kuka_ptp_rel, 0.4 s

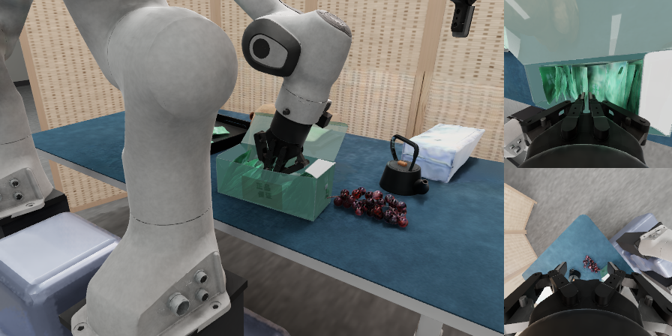R joints -23 -23 -19 -130 -8 107 50, 305 -560 364, -1 1 -100, -73 69 1, 85. L joints -37 36 -26 -105 27 115 -123, 303 -224 67, 0 35 -94, 0 -94 -35, 7. Camera -301 -589 392, 76 52 -40, 56 -83 0

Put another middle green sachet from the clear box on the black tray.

R: GRIP(85.0)
L: PTP_REL {A1 -0.13, A2 0.03, A3 -0.36, A4 1.15, A5 -0.22, A6 -1.08, A7 0.13}
L: GRIP(0.2)
